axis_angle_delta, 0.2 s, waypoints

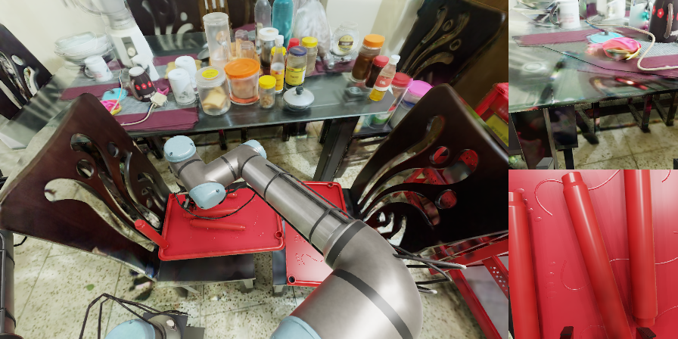R 422 242 216, 4 13 -99, -99 15 -2, 50. L 374 703 436, 85 1 -52, 0 -100 -2, 87. Camera 61 -20 909, 60 6 -80, 6 -100 -3

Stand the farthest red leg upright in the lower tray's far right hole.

right position: 6.1 -2.0 -0.9; rotation: -0.99 0.17 0.03 22.5; gripper: 5.1
